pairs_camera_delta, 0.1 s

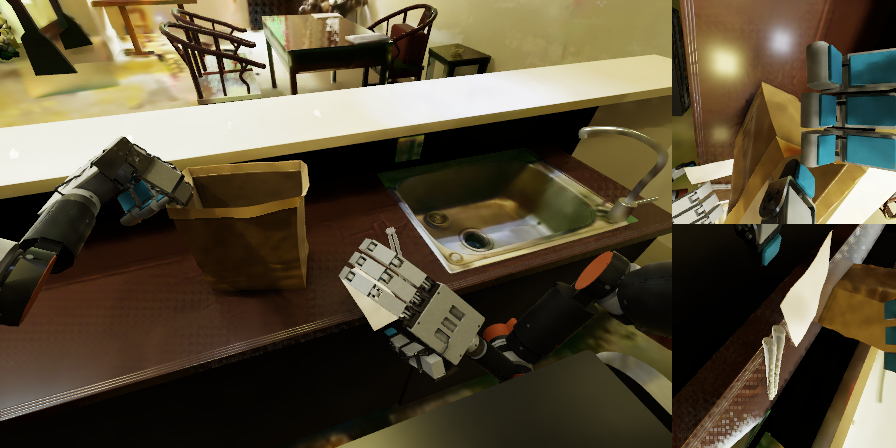R 102 180 672, -38 -1 93, 30 95 13, 142, tips -102 -34 149, -164 -200 127, -135 -220 124, -106 -238 122. L -267 -39 556, 48 55 69, -71 -22 67, 0, tips -103 77 127, -76 78 102, -50 90 94, -25 104 83. Base. Head -18 42. Camera 583, 0 -74 -67

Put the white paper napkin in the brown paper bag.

R: position x=+0 y=+0 z=+0 rotation rx=-0.1 ry=+0.0 rz=+0.0 grip=-48 thumb thumb_x=+1 thumb_y=-12 thumb_z=-3 index index_x=+30 index_y=+40 index_z=+17 middle middle_x=+28 middle_y=+41 middle_z=+17 ring ring_x=+28 ring_y=+42 ring_z=+17 | L: position x=+0 y=+0 z=+0 rotation rx=+0.0 ry=+0.0 rz=+0.1 thumb thumb_x=+0 thumb_y=+0 thumb_z=+0 index index_x=+0 index_y=+1 index_z=+1 middle middle_x=+0 middle_y=+0 middle_z=-1 ring ring_x=+0 ring_y=+0 ring_z=-1 | base forward=+0 left=+0 turn_left=+0.0 | head pan=+0.1 tilt=-0.1
